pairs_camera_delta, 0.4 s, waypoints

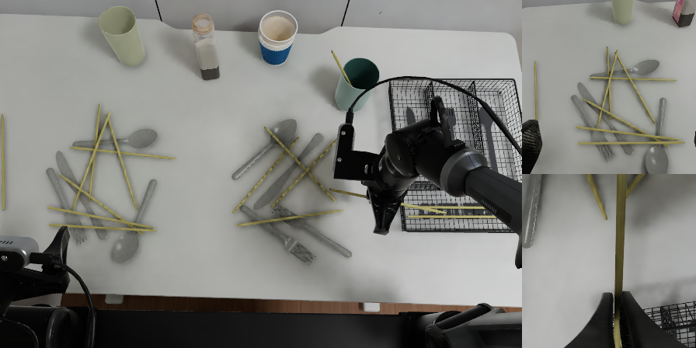R 201 40 791, 0 35 94, 21 -92 34, 4. L -309 79 579, 0 -59 81, 100 5 4, 100. Camera 845, 2 -33 -94

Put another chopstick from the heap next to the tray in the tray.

R: position x=+148 y=+10 z=+17 rotation rx=+0.4 ry=-5.0 rz=-10.2 grip=-4 | L: position x=+0 y=+0 z=+0
